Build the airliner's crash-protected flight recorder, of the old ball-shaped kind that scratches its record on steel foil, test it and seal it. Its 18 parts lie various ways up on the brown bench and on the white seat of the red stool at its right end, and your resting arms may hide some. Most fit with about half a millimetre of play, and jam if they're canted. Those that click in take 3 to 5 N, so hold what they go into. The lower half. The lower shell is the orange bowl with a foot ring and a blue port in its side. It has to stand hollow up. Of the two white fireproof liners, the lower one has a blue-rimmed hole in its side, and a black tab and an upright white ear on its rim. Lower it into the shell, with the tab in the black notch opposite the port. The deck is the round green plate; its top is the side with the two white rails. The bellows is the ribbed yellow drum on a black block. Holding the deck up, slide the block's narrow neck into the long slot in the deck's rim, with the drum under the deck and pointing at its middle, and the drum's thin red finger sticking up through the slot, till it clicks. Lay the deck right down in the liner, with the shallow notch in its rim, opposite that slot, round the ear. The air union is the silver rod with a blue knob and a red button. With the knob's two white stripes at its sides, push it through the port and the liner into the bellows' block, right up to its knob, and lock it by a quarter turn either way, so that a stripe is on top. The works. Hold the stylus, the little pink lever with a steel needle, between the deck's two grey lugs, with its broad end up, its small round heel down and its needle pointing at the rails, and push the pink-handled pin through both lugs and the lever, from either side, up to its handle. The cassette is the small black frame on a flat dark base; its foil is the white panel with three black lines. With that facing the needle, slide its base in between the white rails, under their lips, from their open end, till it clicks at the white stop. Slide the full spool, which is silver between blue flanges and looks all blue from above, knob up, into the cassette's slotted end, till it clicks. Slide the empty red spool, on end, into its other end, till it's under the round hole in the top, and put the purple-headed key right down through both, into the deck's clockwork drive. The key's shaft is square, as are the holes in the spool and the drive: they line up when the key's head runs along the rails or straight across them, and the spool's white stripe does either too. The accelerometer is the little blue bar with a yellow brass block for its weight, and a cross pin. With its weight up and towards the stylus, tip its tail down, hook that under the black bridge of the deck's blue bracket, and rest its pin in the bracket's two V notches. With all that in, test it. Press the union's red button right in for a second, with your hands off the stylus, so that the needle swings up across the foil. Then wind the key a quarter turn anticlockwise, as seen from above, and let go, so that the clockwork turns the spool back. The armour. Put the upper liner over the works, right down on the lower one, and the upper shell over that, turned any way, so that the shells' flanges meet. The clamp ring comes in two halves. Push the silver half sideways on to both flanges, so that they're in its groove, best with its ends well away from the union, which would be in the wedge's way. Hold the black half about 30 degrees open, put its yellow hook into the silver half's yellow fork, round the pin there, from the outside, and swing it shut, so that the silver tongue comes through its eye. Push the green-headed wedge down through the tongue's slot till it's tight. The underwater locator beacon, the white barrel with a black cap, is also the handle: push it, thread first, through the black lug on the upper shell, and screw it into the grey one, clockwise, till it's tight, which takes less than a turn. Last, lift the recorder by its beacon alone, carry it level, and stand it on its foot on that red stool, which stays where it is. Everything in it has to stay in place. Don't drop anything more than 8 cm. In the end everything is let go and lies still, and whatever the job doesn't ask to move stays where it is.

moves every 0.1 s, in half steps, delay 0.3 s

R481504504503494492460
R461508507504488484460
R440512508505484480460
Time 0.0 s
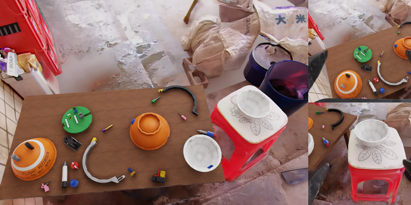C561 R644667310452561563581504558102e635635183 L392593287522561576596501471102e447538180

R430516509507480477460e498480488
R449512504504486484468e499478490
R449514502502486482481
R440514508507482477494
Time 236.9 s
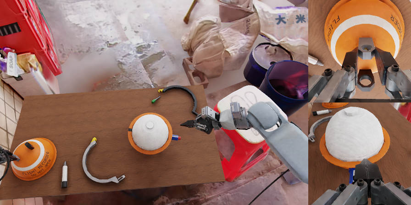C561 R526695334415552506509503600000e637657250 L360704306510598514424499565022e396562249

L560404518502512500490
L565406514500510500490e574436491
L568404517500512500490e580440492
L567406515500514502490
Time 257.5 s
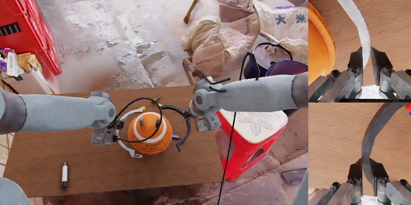C561 R536708349491596528407502463011e589566295 L459706339501596528401498510012e426560279

L523502497
L517500496
L515500496
L512502498e490510503
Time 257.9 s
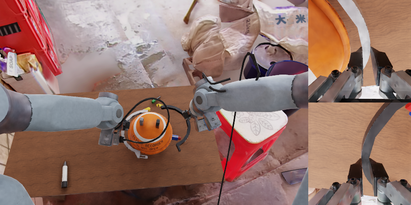C561 R536708349491596528407502463011e589566295 L464706339501596528401498510012e426561280

L512502498e485512504
L514502498
L512502498
L510500497
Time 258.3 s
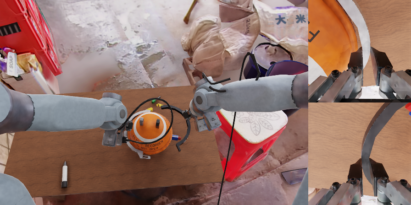C561 R536708349491596528407502463011e589566295 L466706338501596528401498510012e426562281

L514502498
L512502498e490510503
L508502497e486510502
L506502497
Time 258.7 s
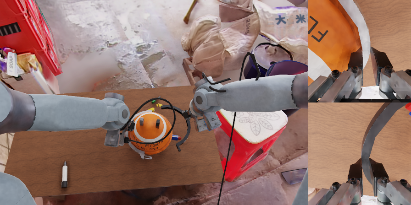C561 R536708349491596528407502463011e589566295 L468706338500596528401498510012e426563281

L504502497
L504502497
L504502497
L504502497
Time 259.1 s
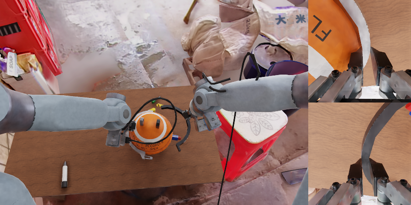C561 R536708349491596528407502463011e589567296 L469706338500596528401497510011e425564282

L504502499
L504502499
L504502499
L504502497
L504502497
L504502499
L504502499
R490500499 L502500498500500500514
R480502499 L500498500500500500506
R472504498
R472504498
R482502500 L501474496498498498500
R490502501e505512507 L501448490499496496500e475474462
R496502501e509512505 L504428501497490490483e464470451
